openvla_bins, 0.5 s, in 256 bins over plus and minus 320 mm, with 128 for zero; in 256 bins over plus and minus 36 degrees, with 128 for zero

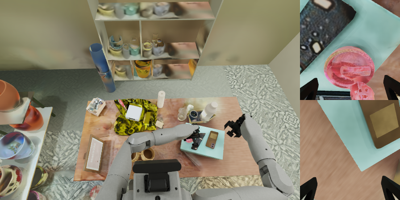R 658 266 1274, -10 62 78, -66 -63 41, 88. L 336 317 1313, 5 50 86, -98 19 -6, 90. Camera 1452, 1 -50 -87

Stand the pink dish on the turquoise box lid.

128 128 128 128 128 128 251 129 114 104 127 128 127 255
